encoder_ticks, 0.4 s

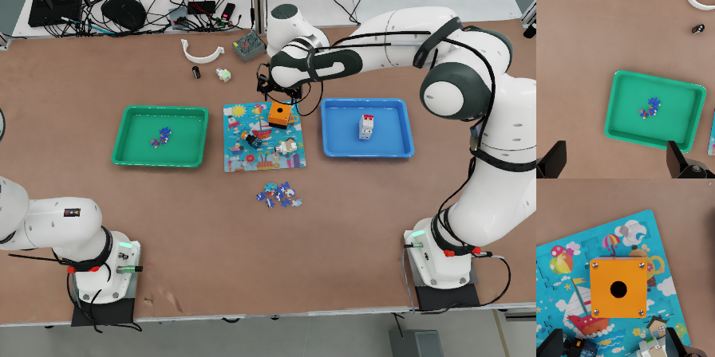R joints 30 33 16 -94 -8 126 65, 480 -47 146, -3 1 -100, -27 -96 0, 90. L joints 3 -3 -9 -91 2 87 -12, 530 491 506, 0 4 -100, 10 -99 -4, 90. Camera -233 9 1076, 41 0 -91, -4 -100 -1
2394,2419,2225,975,1956,3480,2783,90,2079,2009,1951,1018,2076,3040,1917,90

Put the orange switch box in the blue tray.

2412,2441,2213,1007,1935,3475,2805,90,2079,2009,1951,1018,2076,3040,1917,90
